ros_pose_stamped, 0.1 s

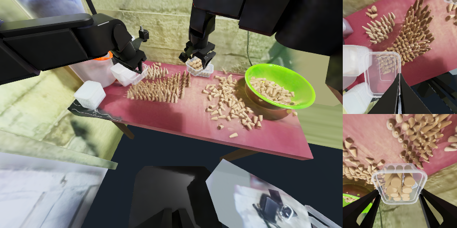R 690 -101 146, 14 -16 -98, 76 65 0, 77. L 599 157 169, 26 -17 -95, -59 -81 -1, 1. Base. Camera 218 26 465, 51 0 -86, 0 -100 0
right_pose: {position: {x: 0.6897, y: -0.1011, z: 0.1459}, orientation: {x: 0.417, y: 0.903, z: -0.042, w: 0.095}}
right_gripper: {position: 0.0768}
left_pose: {position: {x: 0.5990, y: 0.1570, z: 0.1686}, orientation: {x: 0.939, y: -0.305, z: 0.151, w: 0.041}}
left_gripper: {position: 0.0012}
base: {forward: 0.0000, left: 0.0000, turn_left: 0.000}

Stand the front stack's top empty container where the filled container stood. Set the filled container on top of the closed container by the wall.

right_pose: {position: {x: 0.6972, y: -0.1001, z: 0.1471}, orientation: {x: 0.385, y: 0.919, z: -0.026, w: 0.083}}
right_gripper: {position: 0.0736}
left_pose: {position: {x: 0.5876, y: 0.1450, z: 0.1654}, orientation: {x: 0.942, y: -0.296, z: 0.154, w: 0.038}}
left_gripper: {position: 0.0000}
